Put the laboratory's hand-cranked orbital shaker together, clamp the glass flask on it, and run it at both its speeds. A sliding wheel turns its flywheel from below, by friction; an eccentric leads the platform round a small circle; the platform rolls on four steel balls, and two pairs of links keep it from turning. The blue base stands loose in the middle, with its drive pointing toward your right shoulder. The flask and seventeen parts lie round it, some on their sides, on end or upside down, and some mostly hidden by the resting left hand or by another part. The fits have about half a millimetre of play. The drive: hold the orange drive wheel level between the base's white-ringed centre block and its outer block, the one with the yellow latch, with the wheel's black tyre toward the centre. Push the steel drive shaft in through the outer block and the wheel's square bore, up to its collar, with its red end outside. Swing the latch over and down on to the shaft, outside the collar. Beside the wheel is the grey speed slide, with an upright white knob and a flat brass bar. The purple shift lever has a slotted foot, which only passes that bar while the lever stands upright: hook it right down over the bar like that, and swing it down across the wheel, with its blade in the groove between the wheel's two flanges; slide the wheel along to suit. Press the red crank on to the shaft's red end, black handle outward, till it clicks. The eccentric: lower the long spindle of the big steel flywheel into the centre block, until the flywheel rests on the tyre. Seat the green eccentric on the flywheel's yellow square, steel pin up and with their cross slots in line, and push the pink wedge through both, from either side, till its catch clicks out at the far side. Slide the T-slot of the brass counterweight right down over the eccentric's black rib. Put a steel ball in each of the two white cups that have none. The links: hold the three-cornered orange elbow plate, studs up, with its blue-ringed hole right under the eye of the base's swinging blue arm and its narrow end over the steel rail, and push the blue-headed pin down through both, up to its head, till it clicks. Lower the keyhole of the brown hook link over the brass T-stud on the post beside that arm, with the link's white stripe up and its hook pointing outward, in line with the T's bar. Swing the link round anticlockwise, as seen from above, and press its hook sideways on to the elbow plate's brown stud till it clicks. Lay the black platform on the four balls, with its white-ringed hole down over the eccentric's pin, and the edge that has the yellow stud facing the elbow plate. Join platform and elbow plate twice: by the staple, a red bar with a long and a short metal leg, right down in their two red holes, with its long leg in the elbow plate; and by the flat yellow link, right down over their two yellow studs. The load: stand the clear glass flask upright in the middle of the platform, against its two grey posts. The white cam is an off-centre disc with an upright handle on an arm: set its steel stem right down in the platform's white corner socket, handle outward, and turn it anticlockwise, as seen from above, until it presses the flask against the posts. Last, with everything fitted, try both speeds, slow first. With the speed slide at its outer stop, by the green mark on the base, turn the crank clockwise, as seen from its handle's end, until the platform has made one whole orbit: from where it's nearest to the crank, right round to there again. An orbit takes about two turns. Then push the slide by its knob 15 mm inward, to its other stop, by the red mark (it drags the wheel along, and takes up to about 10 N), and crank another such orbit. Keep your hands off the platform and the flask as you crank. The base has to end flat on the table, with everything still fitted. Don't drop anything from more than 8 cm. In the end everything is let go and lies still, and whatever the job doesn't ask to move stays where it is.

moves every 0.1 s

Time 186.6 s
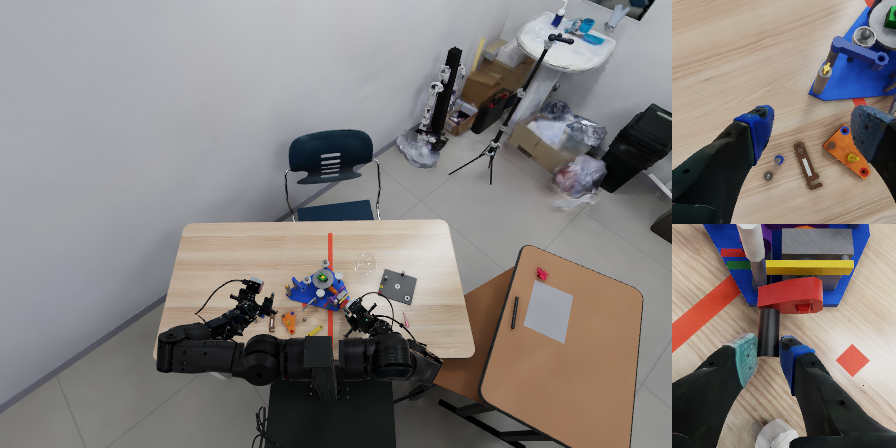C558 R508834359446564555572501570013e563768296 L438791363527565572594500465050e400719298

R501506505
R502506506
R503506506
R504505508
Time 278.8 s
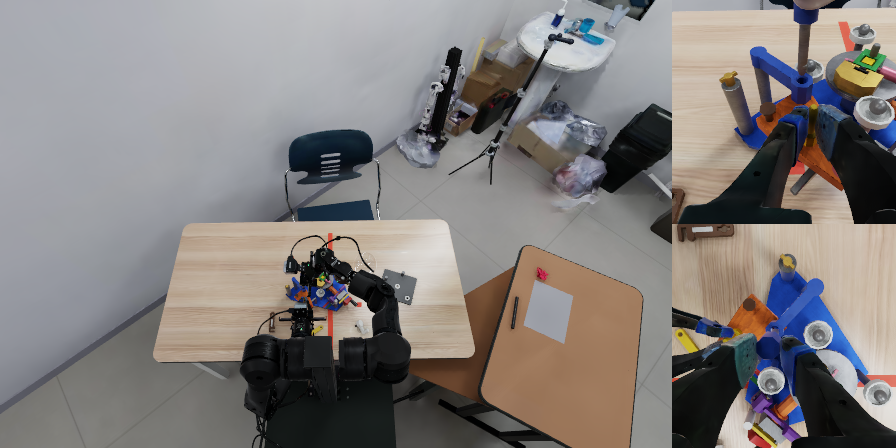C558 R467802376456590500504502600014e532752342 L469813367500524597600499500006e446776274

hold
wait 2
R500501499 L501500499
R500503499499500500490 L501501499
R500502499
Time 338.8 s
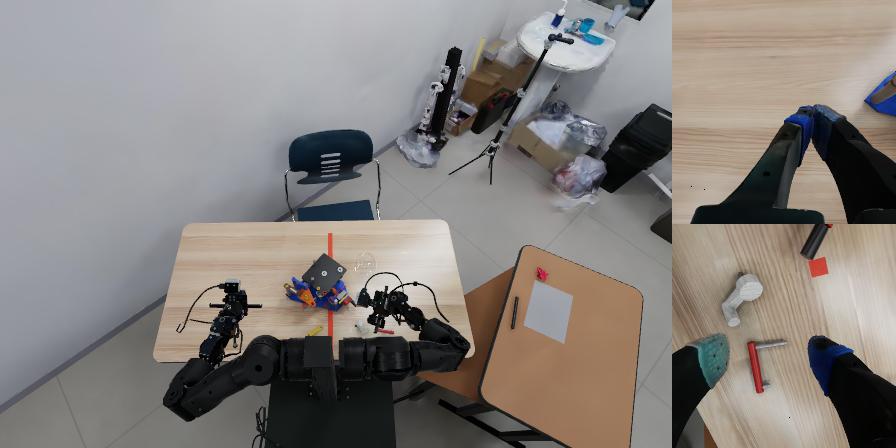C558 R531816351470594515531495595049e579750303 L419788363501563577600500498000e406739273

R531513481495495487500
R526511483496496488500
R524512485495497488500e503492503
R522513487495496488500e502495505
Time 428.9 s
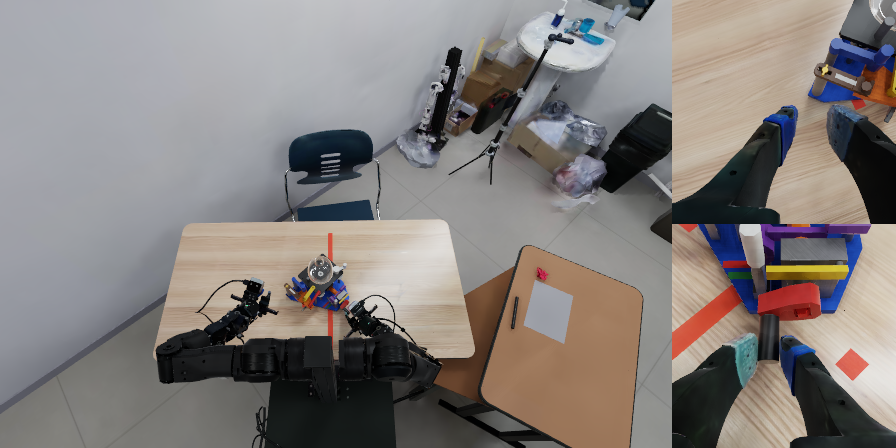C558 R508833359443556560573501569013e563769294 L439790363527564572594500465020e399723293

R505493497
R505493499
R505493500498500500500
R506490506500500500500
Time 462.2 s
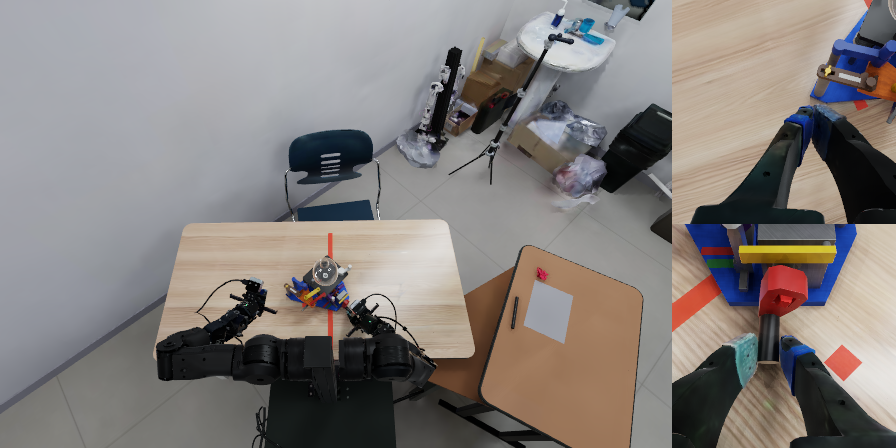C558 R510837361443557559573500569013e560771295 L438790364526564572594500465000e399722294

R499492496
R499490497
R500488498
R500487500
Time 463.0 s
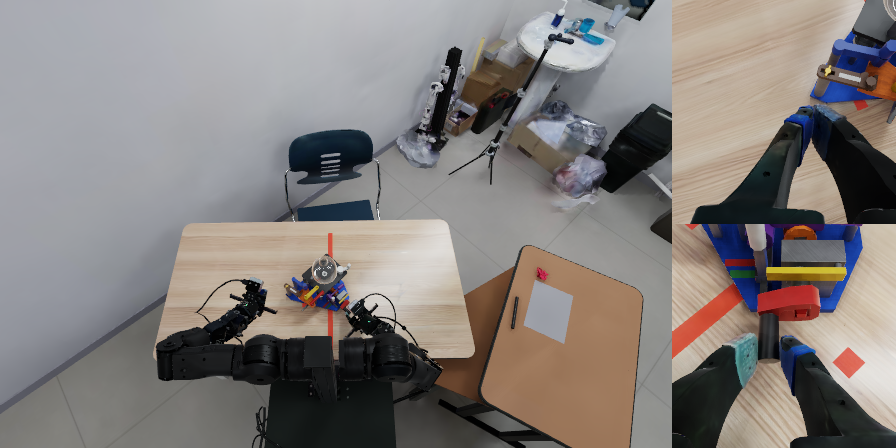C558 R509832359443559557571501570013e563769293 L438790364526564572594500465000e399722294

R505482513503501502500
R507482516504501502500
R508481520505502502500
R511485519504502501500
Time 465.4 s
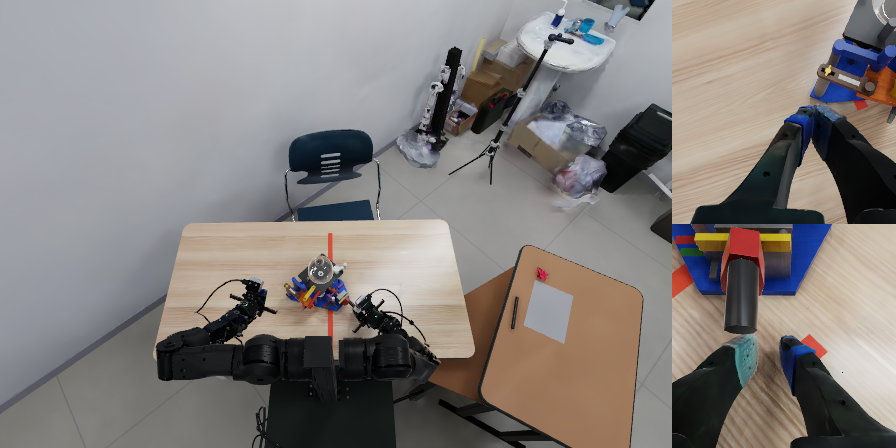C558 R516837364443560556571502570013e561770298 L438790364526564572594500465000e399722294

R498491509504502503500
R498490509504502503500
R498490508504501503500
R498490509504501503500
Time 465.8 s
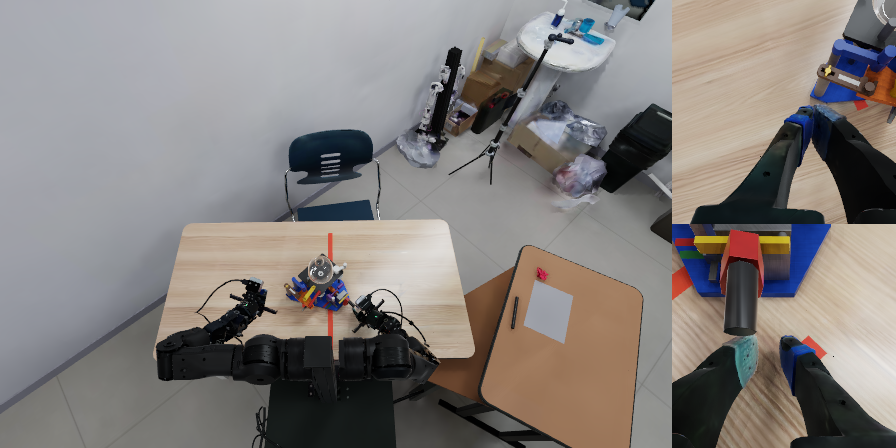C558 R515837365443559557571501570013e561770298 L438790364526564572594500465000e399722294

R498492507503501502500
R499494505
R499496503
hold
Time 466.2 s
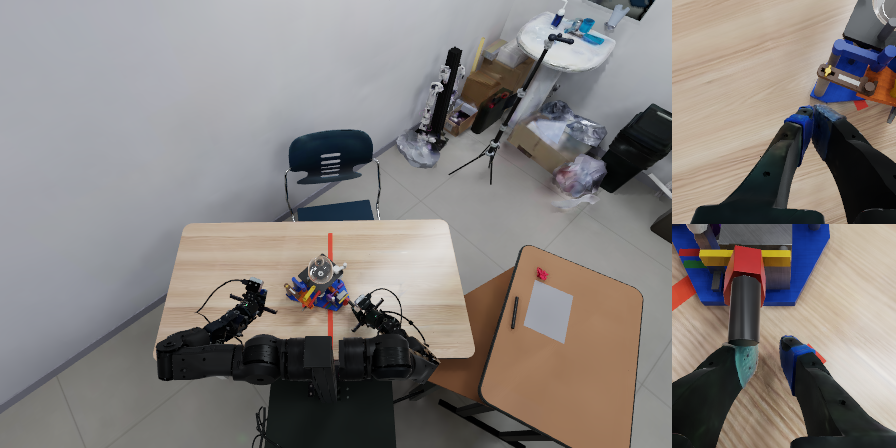C558 R515836365442557558571501570013e561770298 L438790364526564572594500465000e399722294

hold
hold
R499502499
R498504498
R497510490498500500500
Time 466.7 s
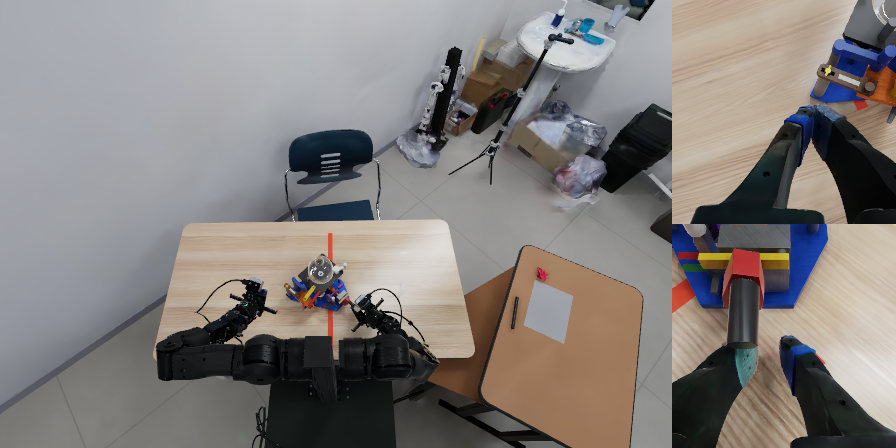C558 R514836366442556559572501569013e561770297 L438790364526564572594500465000e399722294

R495515483496500500500
R493513484497500500500
R492509487
R492503492
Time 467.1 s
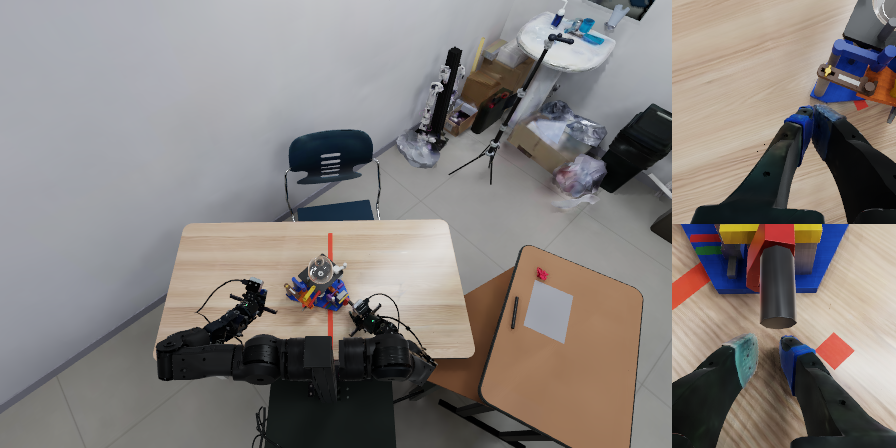C558 R512839362443558558572503569013e559771296 L438790364526564572594500465000e399722294

R491502491
R494501491499499499500
R497500491
R499497494
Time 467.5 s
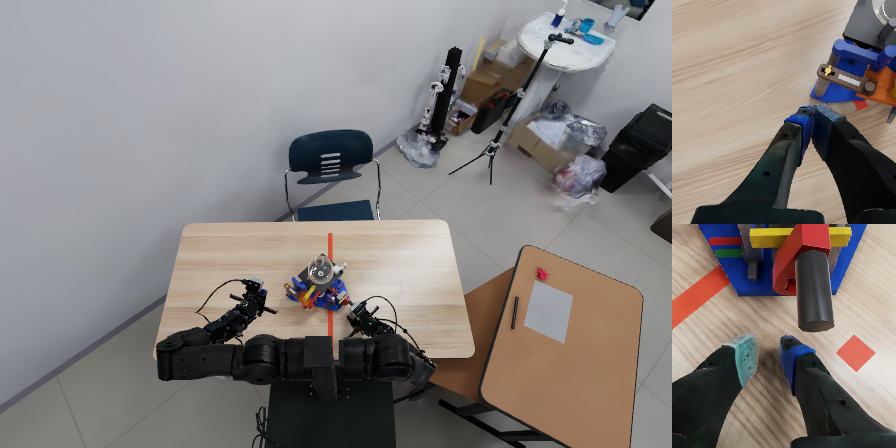C558 R510839359442557558572503569013e559771294 L438790364526564572594500465000e399722294

R500495496500501499500
R500494497
R498494495
R500493497
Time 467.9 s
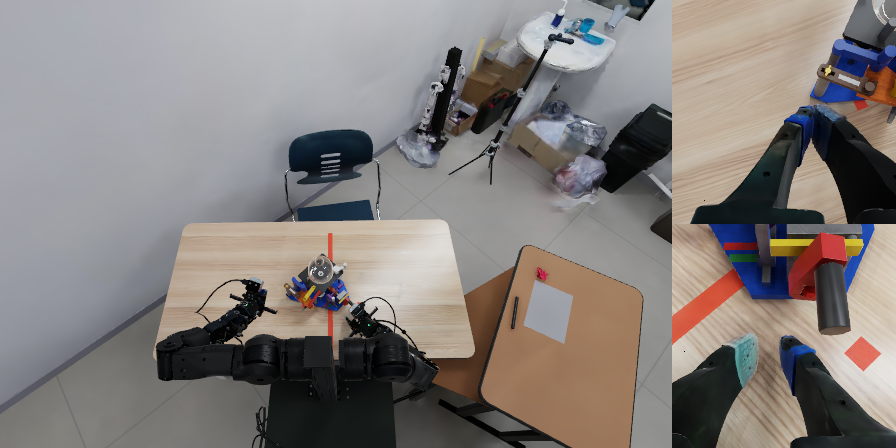C558 R508836357442557558572502570013e561770293 L438790364526564572594500465000e399722294

R500491498
R502491499
R502491499
R503491500
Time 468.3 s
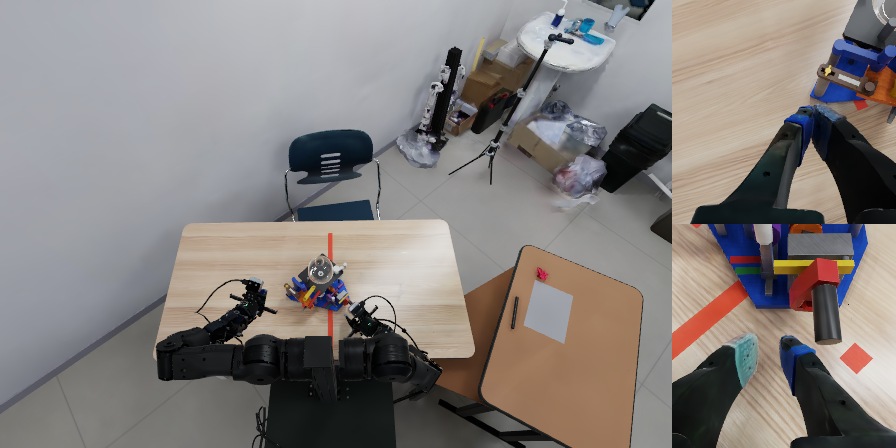C558 R508832357442557558572502570013e563769292 L438790364526564572594500465000e399722294

R502492500498499500500
R504489507500499500500
R506486514502500500500
R507488514
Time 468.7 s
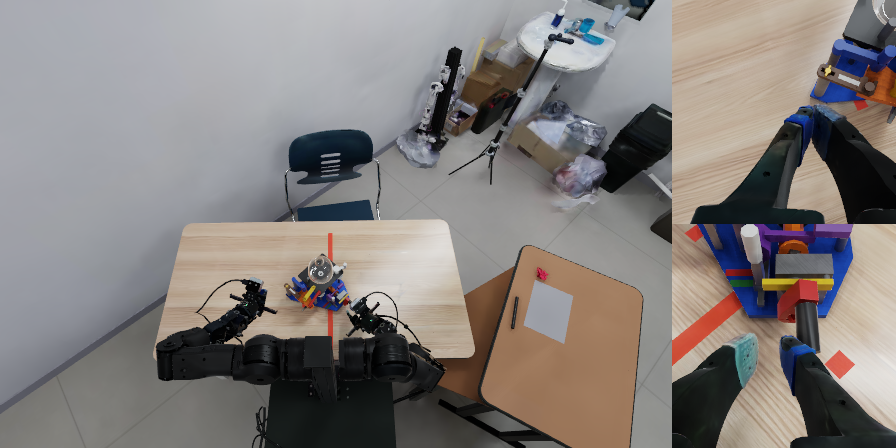C558 R510828360442557558572502570013e565768292 L438790364526564572594500465000e399722294

R507492510
R509497508
R511500509
R512501510
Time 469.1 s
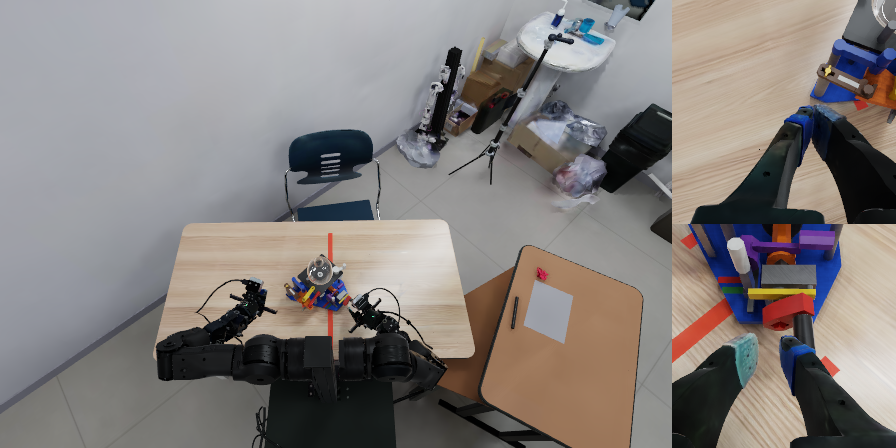C558 R512827362441557557571502570013e565767293 L438790364526564572594500465000e399722294

R512502510
R507503507e496503501
R501506503500499501500e494505501
R499508501
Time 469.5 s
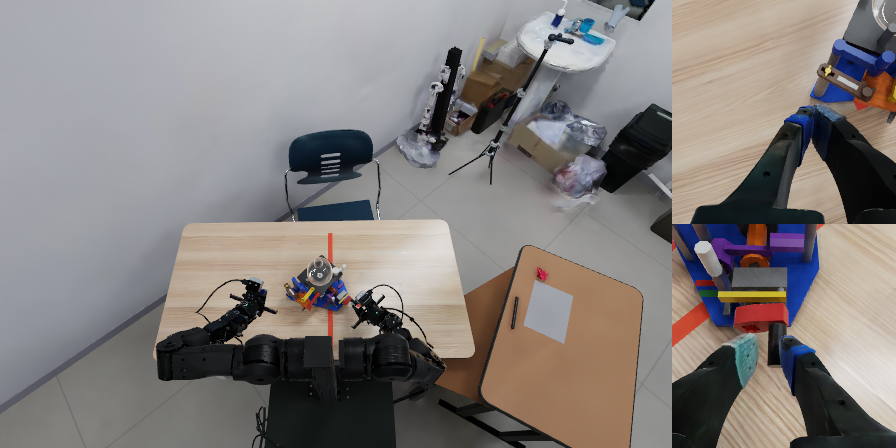C558 R515827366442555559572502569013e564768295 L438790364526564572594500465000e399722294

R502511500
R502511501
R501511500
R501508499
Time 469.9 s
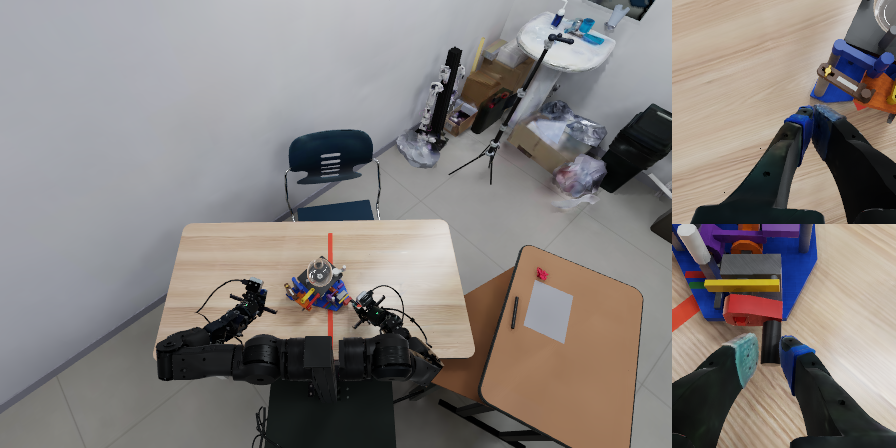C558 R516830367442556559572502569013e563769296 L438790364526564572594500465000e399722294

R500508498
R499509498
R499509498
R499508498
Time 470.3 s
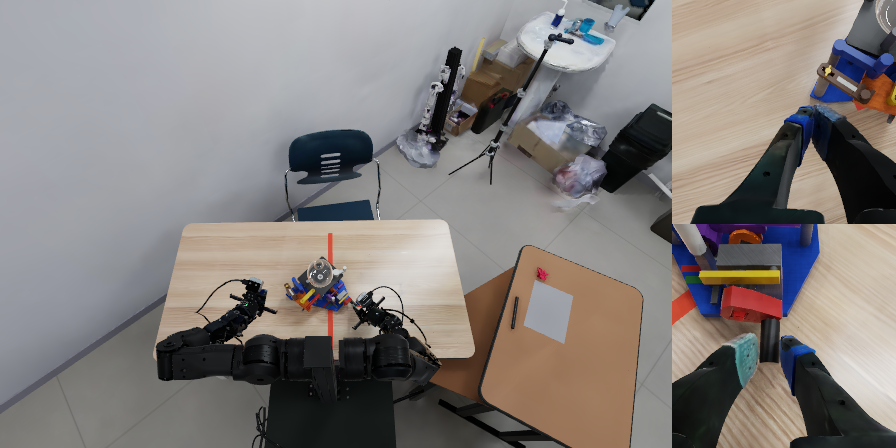C558 R515833367441555559572502569013e562770296 L438790364526564572594500465000e399722294

R500508499499500498500
R501506499
R500503499
R501502499
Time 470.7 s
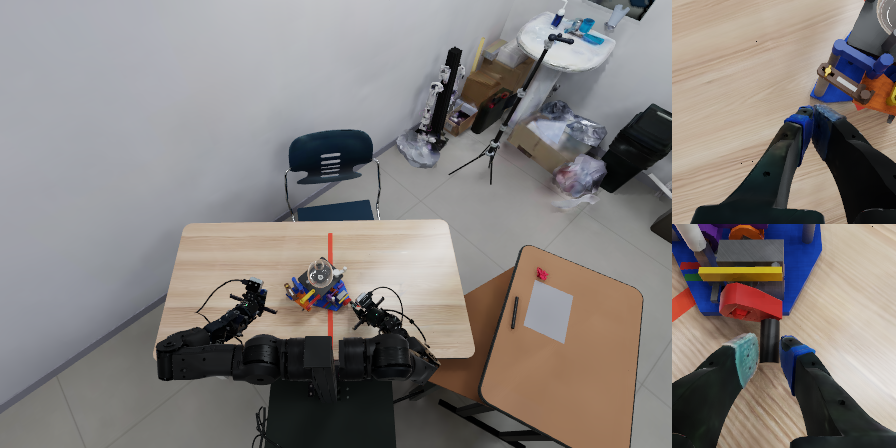C558 R515834367441555559572502570013e561770297 L438790364526564572594500465000e399722294

R501502499
R501503499
R501503499
R501502499
R501502499
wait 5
R501502500
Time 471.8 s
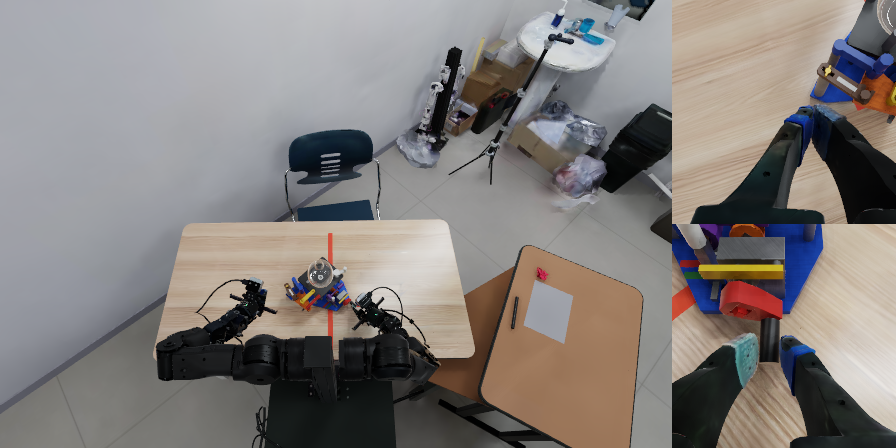C558 R515834366442556559572502570013e561770297 L438790364526564572594500465000e399722294

R500504500500501500500
R499507497
R498510494
R497513489499501499500
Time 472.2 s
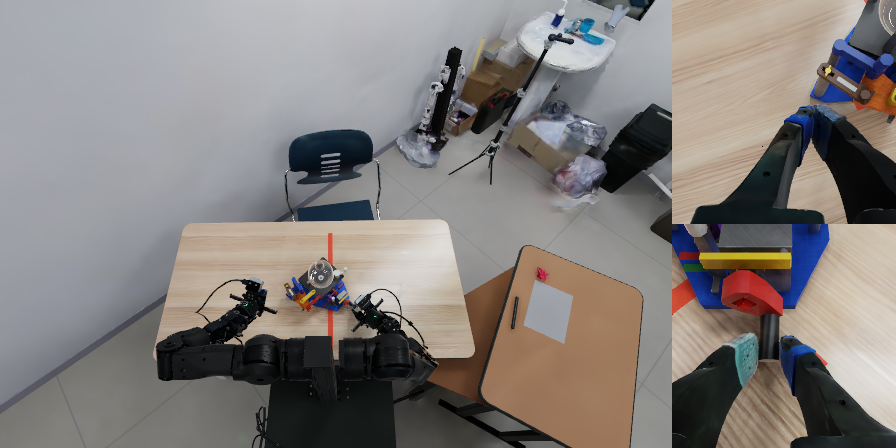C558 R514837365443557559572501569013e560771297 L438790364526564572594500465000e399722294

R495513485498501500500
R489505487
R485500490500498503500
R487498490500498502500
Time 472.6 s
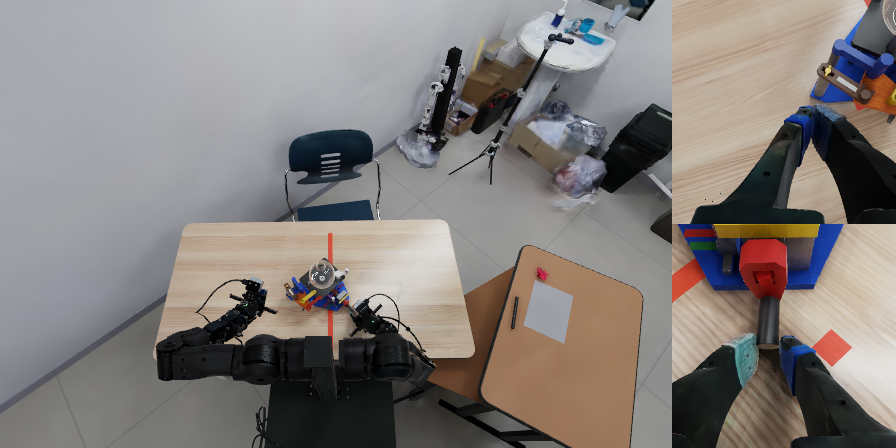C558 R513840362444558559573501568013e559772295 L438790364526564572594500465000e399722294

R488499490
R492497491499499501500
R496495493499500500500
R495492493
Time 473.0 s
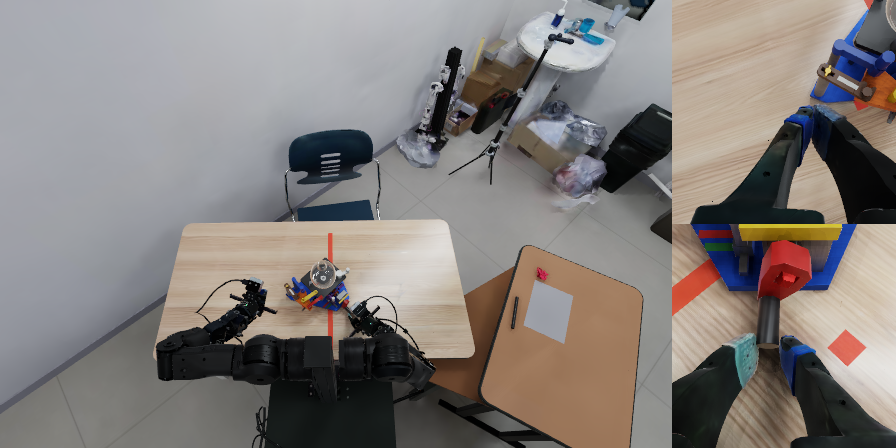C558 R511839360445559559573500568013e559771293 L438790364526564572594500465000e399722294

R495491494500500502500
R494489496
R494488497
R494487498
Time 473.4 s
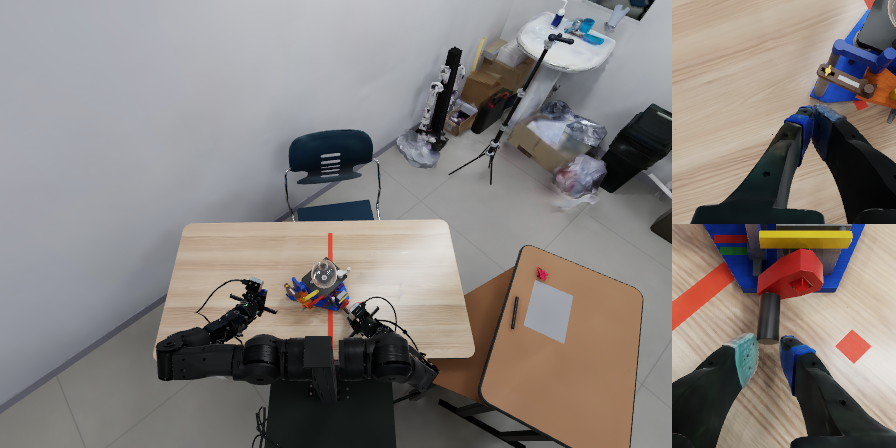C558 R510837358445560558573500569013e560770292 L438790364526564572594500465000e399722294

R495486498
R496485500500500503500
R497485501500499503500
R498485503501499503500
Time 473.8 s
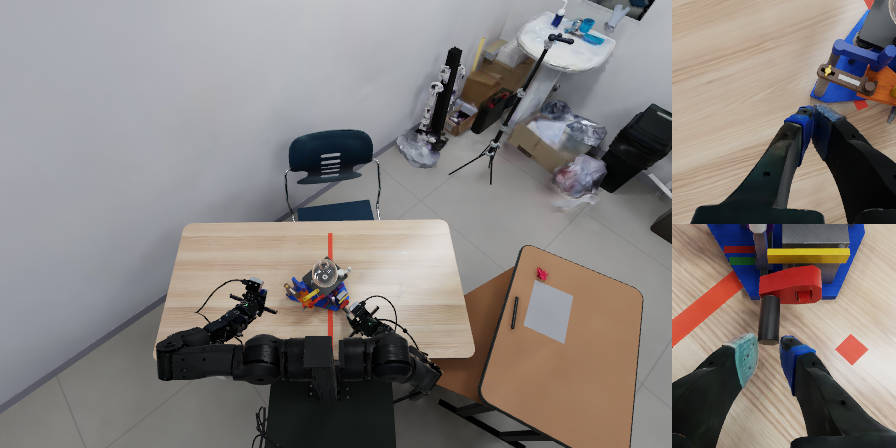C558 R510833357444560557572501569013e562769291 L438790364526564572594500465000e399722294

R499485504501499503500
R501484510502500503500
R503481518504500503500
R506486517503501502500
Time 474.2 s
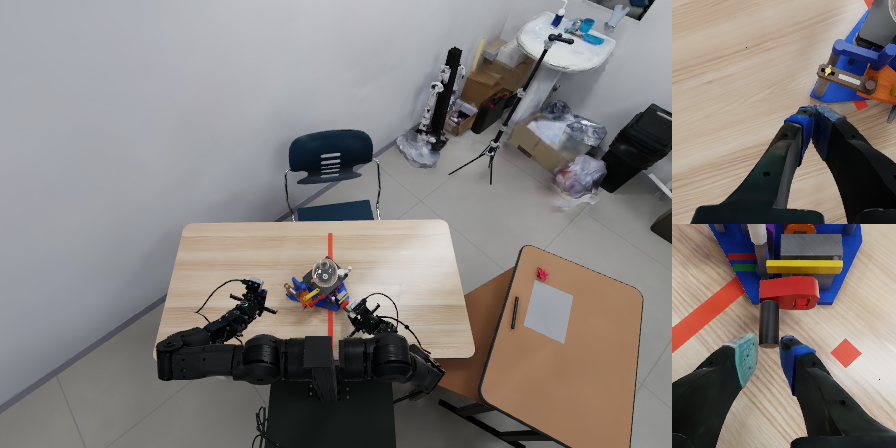C558 R510831358442561554570503571013e564768291 L438790364526564572594500465000e399722294

R509488518503502501500
R509489518504503501500
R510488520506504501500
R511487522506504501500
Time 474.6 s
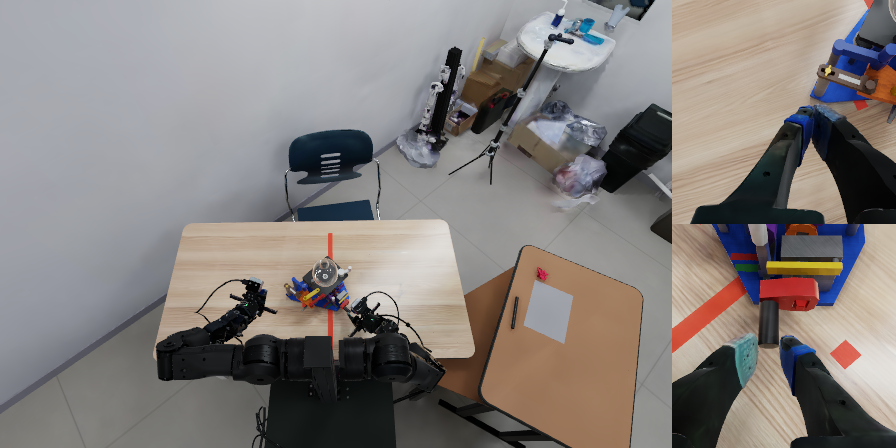C558 R511830358440561552569505573013e564768292 L438790364526564572594500465000e399722294

R512487523506504501500
R512488526507505502500e497502503
R512490528507506502500e496504504
R511492527507507501500
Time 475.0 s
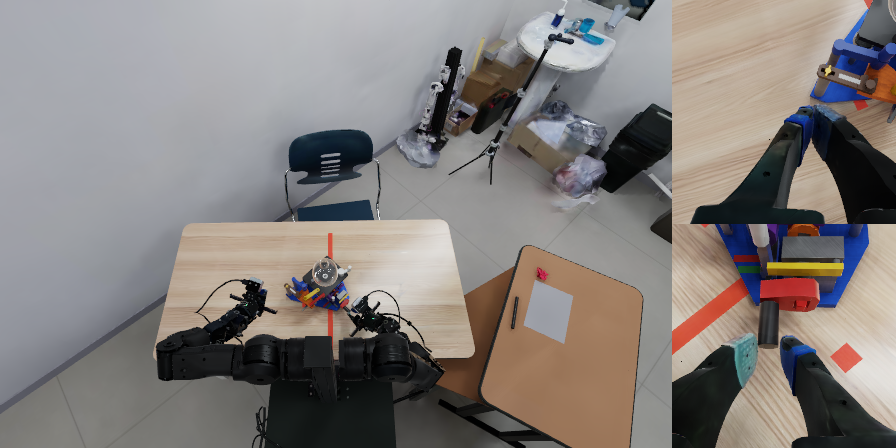C558 R510831358438560550567508574014e563768292 L438790364526564572594500465000e399722294

R511493524507506499500
R512491524507506499500
R511490524507506499500
R511489524507507499500
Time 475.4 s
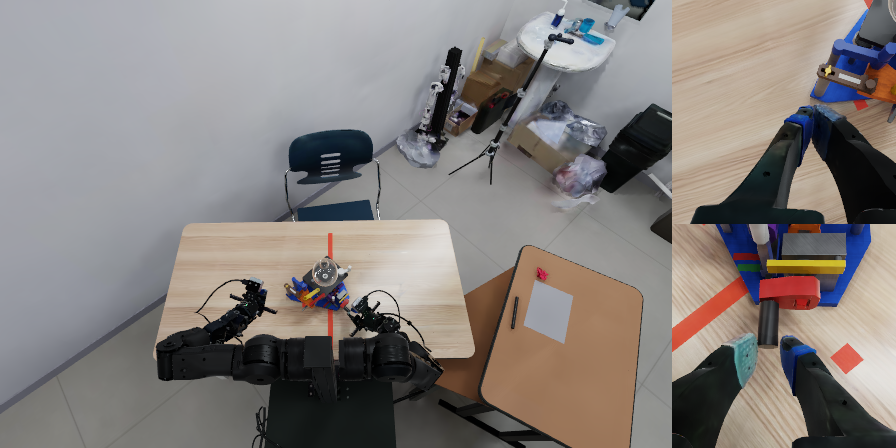C558 R510831358437560550567508574014e563769292 L438790364526564572594500465000e399722294

R511489524507507499500
R511489524507507499500
R512489524507507499500
R511489524507507499500
R511489524507507499500
R509484524510510499500
R506479524514514498500
R511475529513512499500
R516472535510507501500
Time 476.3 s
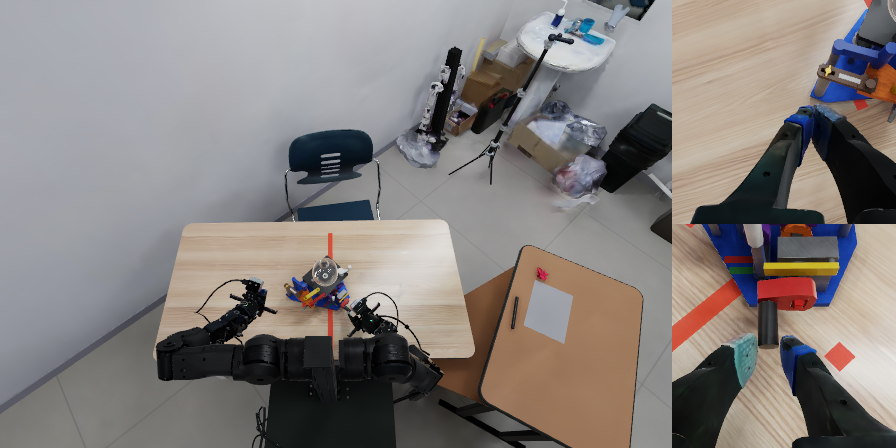C558 R511830359442560556571502571014e563769290 L438790364526564572594500465000e399722294

R519475537509506501500
R522479537510508500500
R521484532509508500500
R515491520504503501500
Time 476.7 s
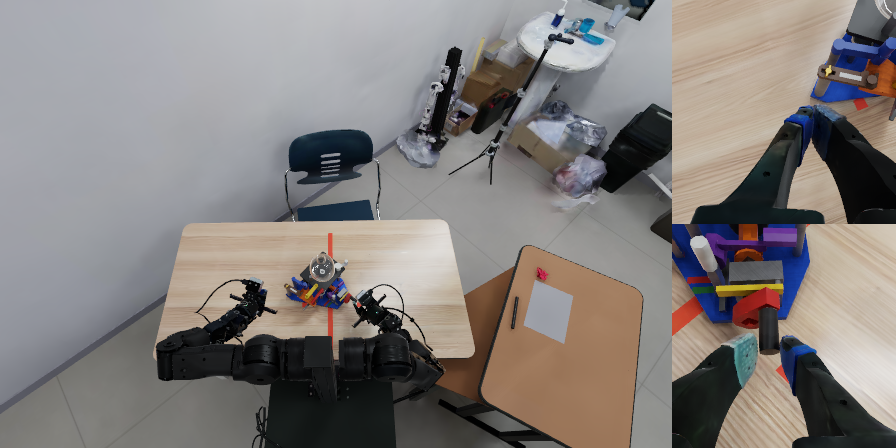C558 R516826368446556562574497567014e564768293 L438790364526564572594500465000e399722294

R504494513503501503500
R501497512503501502500
R502499512504501502500
R503499512504501502500
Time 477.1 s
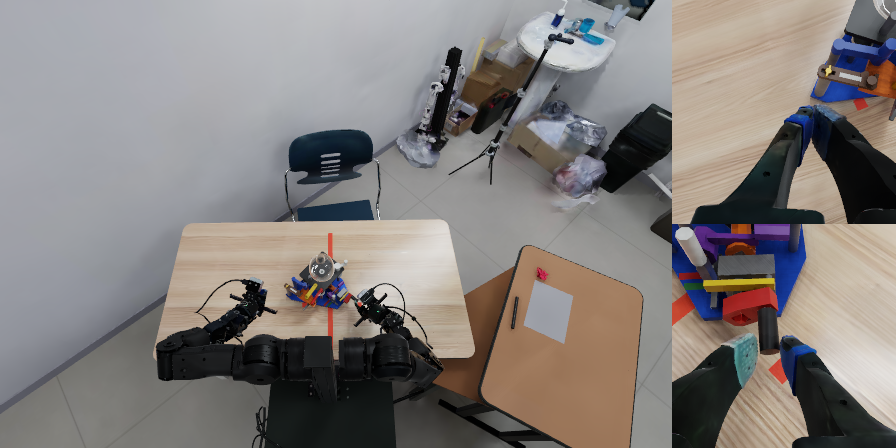C558 R518829369445556562574498568014e563769295 L438790364526564572594500465000e399722294

R503500512503501502500
R502500511503502502500
R501501510504502502500
R501502510504502501500
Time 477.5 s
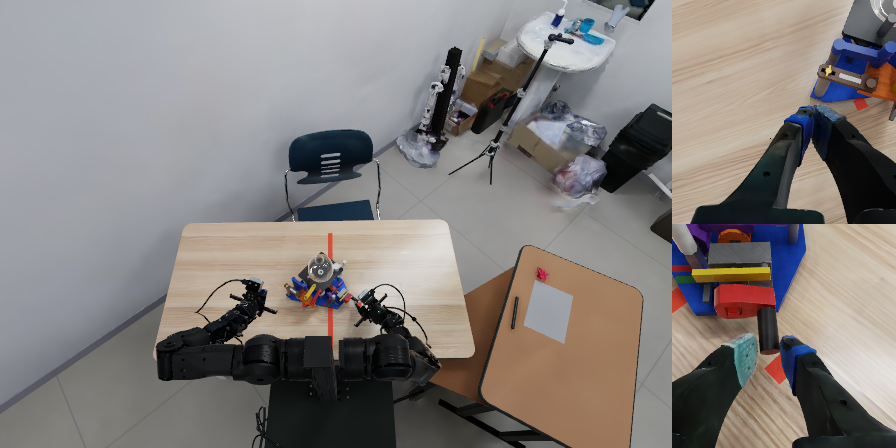C558 R518832369444556561573499568014e561770296 L438790364526564572594500465000e399722294

R501502510503503501500
R501502510504503500500
R500504505503503500500
R499505502502503501500
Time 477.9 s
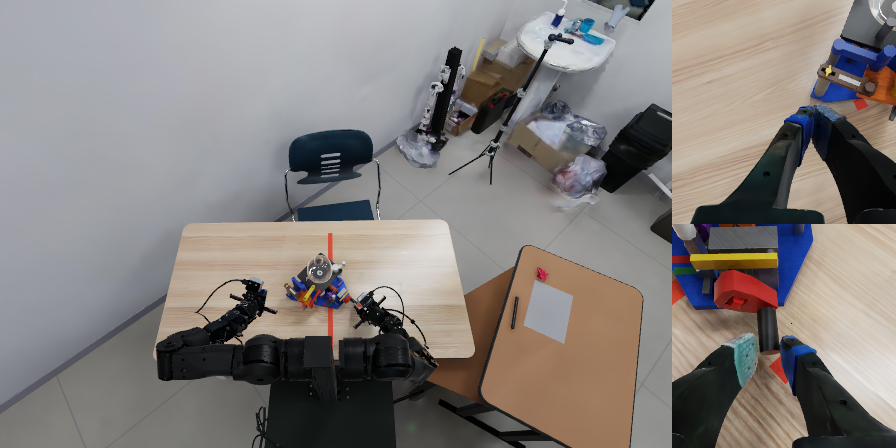C558 R517835369444555562573499568014e560771297 L438790364526564572594500465000e399722294

R499505500501503501500
R500503501501503500500
R499503500
R498504498
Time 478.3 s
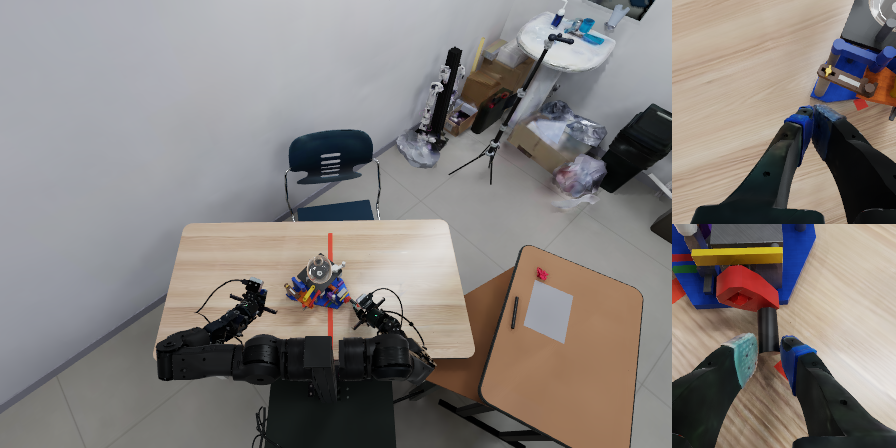C558 R516836368444554563574498567014e559772297 L438790364526564572594500465000e399722294

R497504498
R497498503
R496494507502501501500
R496494506
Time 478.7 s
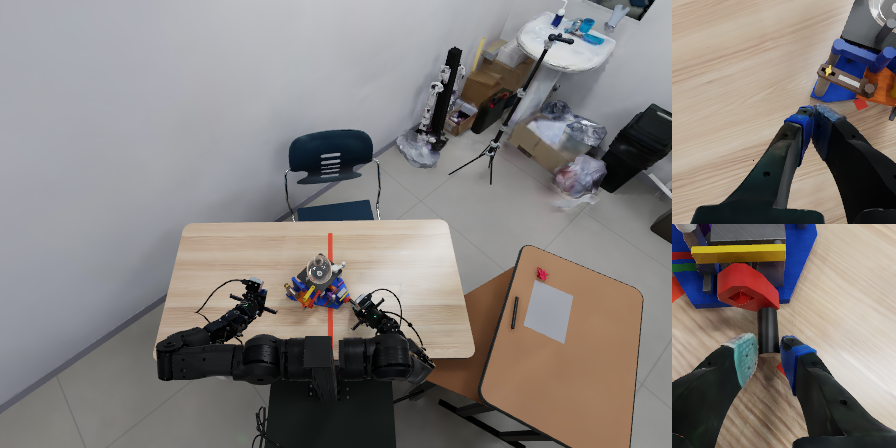C558 R516837368445554564575497566014e558772296 L438790364526564572594500465000e399722294

R496495505
R497495505
R497494504
R497494505
R497495504
R497495503
R497496503
R497497502
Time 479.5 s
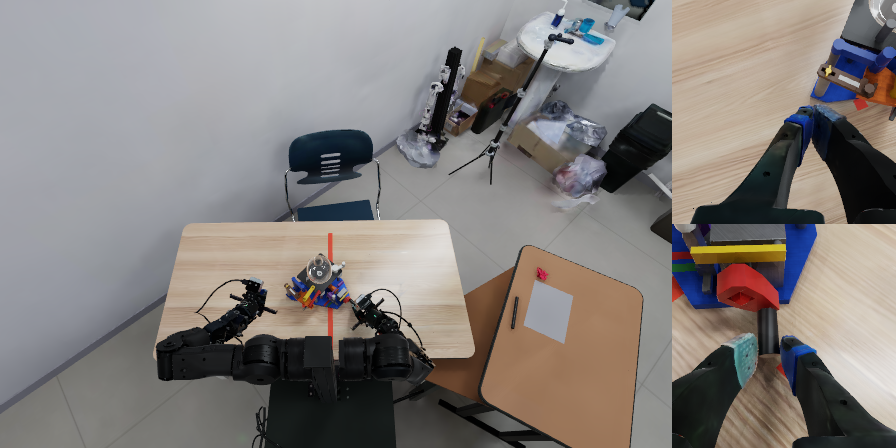C558 R515837368446554564575497566014e558772297 L438790364526564572594500465000e399722294

R497497502
R498497502
R500497504498494500500
R503496506495488500500
R500501500496492500500
R499512488497499500500
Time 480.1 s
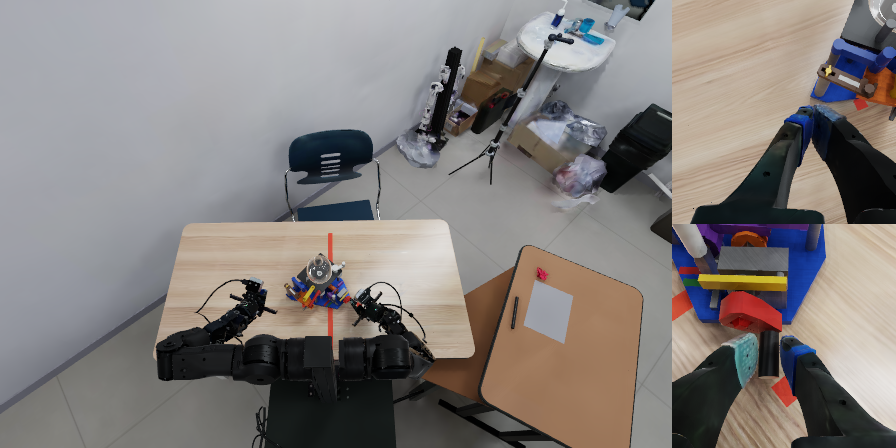C558 R513834371438554557568500573013e559771301 L438790364526564572594500465000e399722294

R499515485
R497514484497500498500
R497511484497498498500
R496509483497498498500
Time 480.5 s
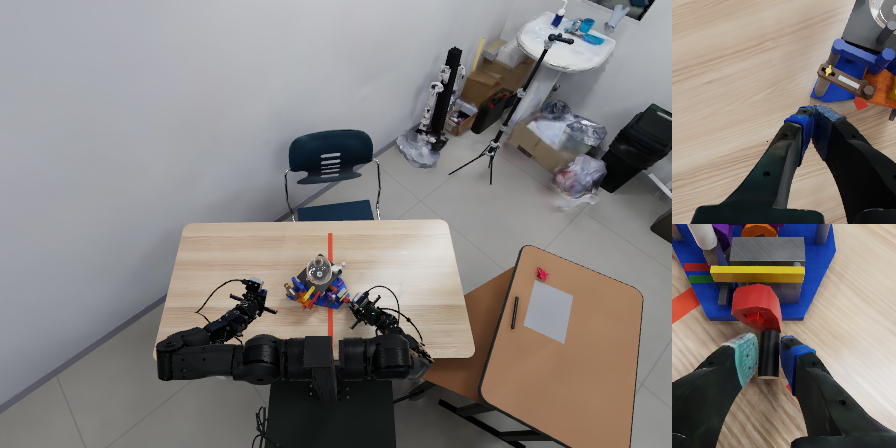C558 R512836369439553559569500572013e557772299 L438790364526564572594500465000e399722294

R499508485497499497500
R503506486497500497500
R503504487497500498500
R502502488497500499500
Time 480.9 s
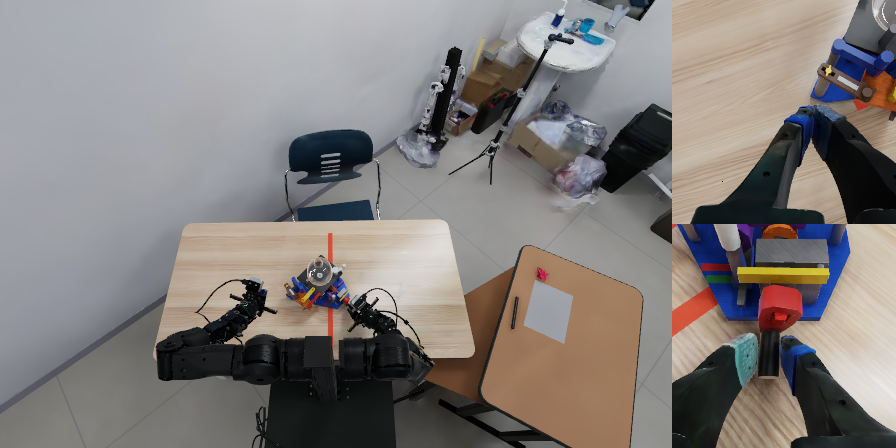C558 R509835366439554559569499572013e558772297 L438790364526564572594500465000e399722294

R502501488497500498500
R502500488497500498500
R502499489497500498500
R503499490497500498500
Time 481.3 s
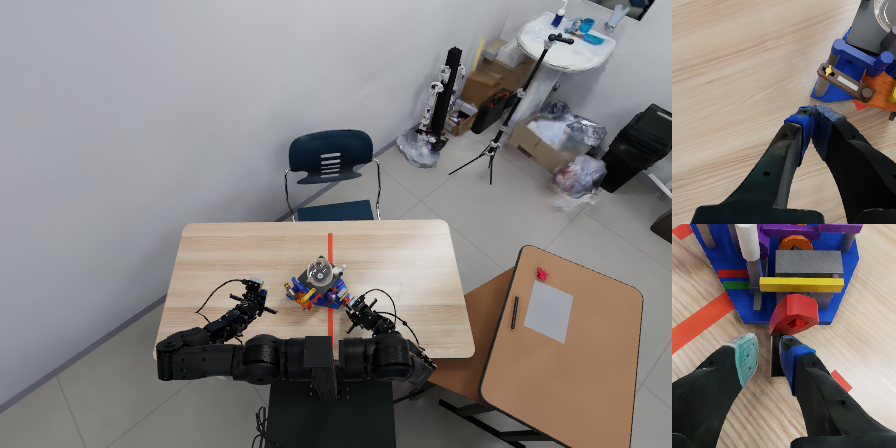C558 R508833364439554558569500573013e559771295 L438790364526564572594500465000e399722294

R505497492497500498500
R507497493497500498500
R507497494497499499500
R506498494497498499500
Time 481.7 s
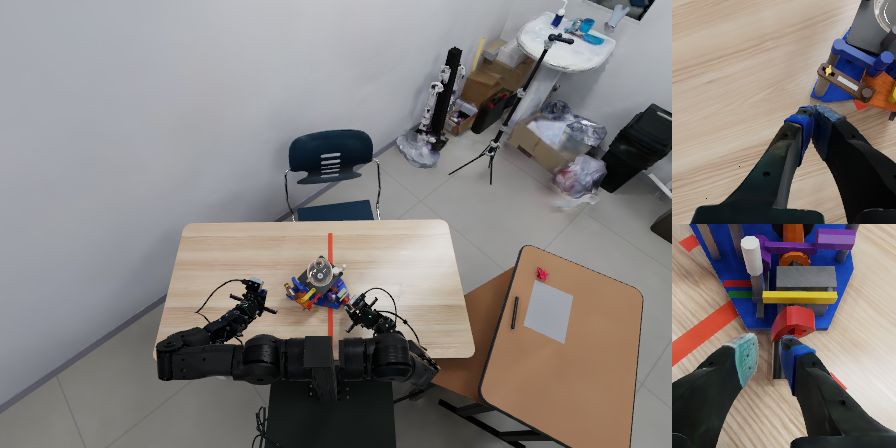C558 R508829364439554558569500573013e561770294 L438790364526564572594500465000e399722294

R507495500498499498500
R508492506500499498500
R510493507
R511496505
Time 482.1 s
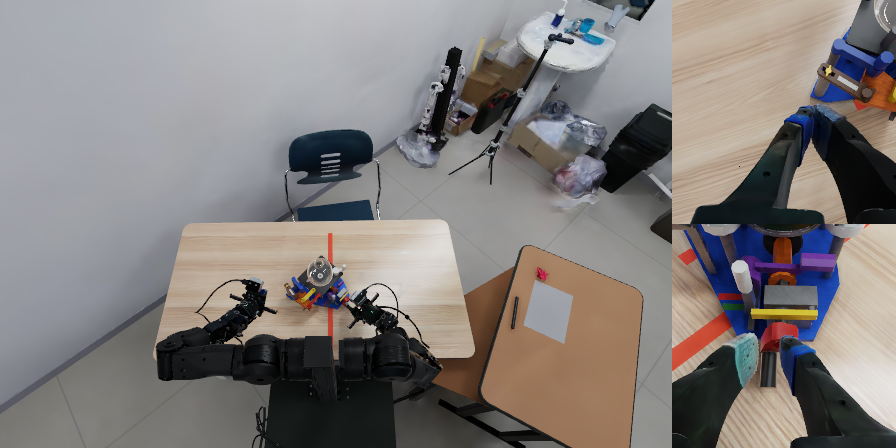C558 R509825367438553558568499573013e562769295 L438790364526564572594500465000e399722294

R508503498497500498500
R505508492497500498500
R504510489496499498500
R504509490497499499500
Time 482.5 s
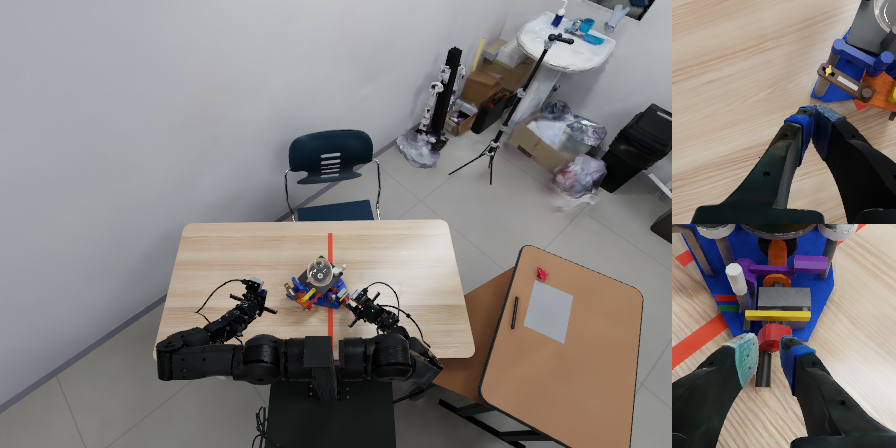C558 R510824367438553558568500573013e563769295 L438790364526564572594500465000e399722294

R505508492497500499500
R505508493497500498500
R505508493497499498500
R505507493497499498500
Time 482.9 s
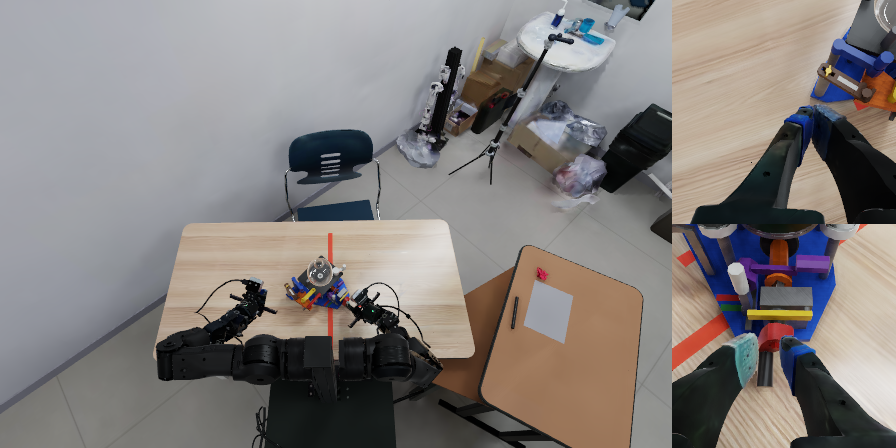C558 R510825367438553558568500573013e563769295 L438790364526564572594500465000e399722294

R505507494497500498500
R504506495
R502504497
R502502498
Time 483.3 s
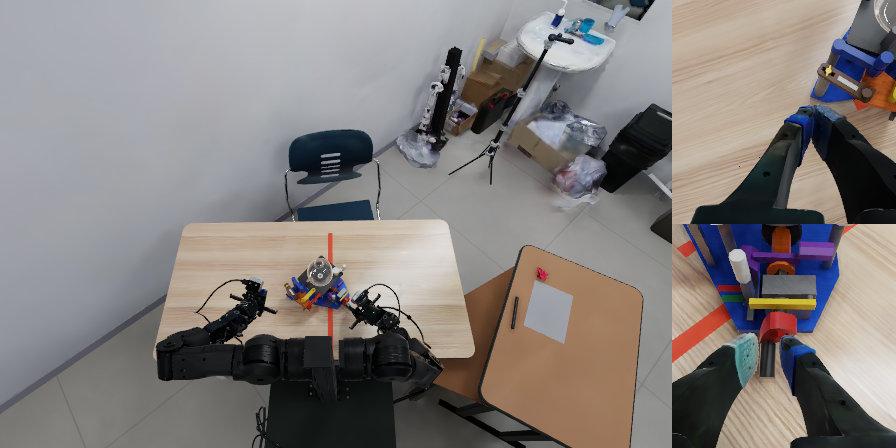C558 R511826366439555557568501573013e563769294 L438790364526564572594500465000e399722294

hold
hold
hold
hold
R502499503
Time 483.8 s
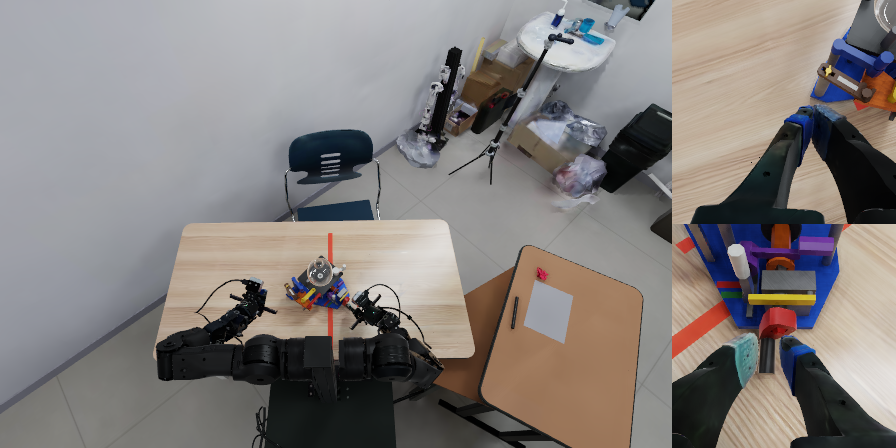C558 R511826365439556556568501573013e563769294 L438790364526564572594500465000e399722294

R505498506
R506499508
R507499510502500500500
R502501507501499501500
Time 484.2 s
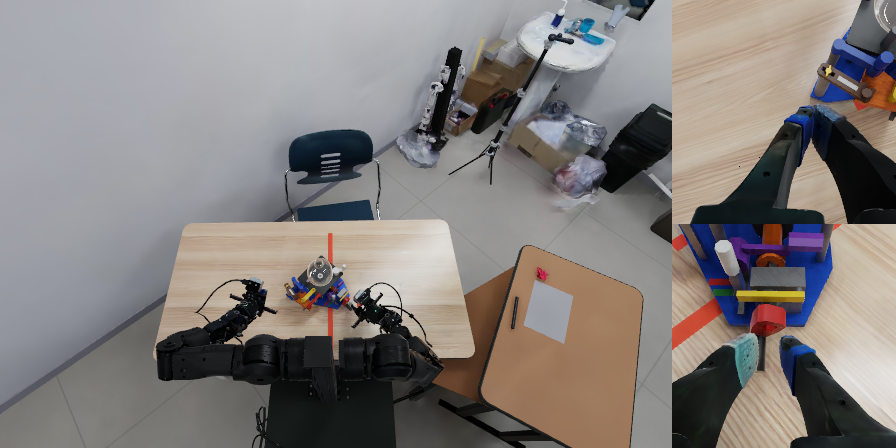C558 R513827367439556556568501573013e563769296 L438790364526564572594500465000e399722294

R498504504
R499505505
R499505506
R501507505
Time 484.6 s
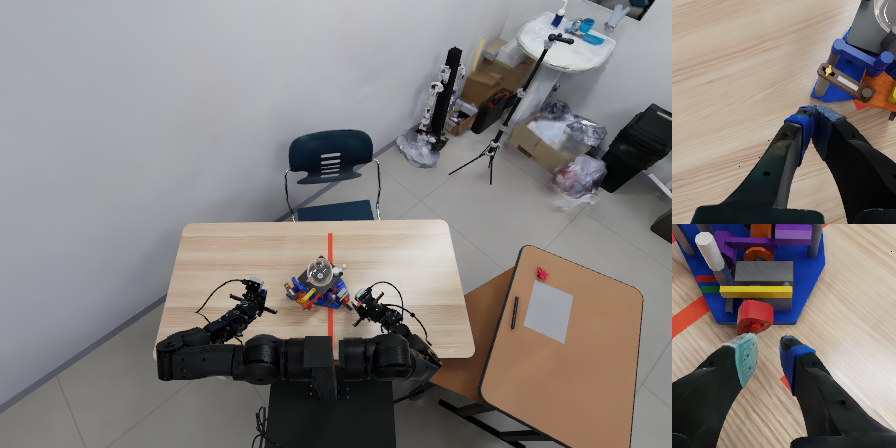C558 R514829369439556556568502573013e562769297 L438790364526564572594500465000e399722294

R500507504
R499508502
R497508502
R497509501
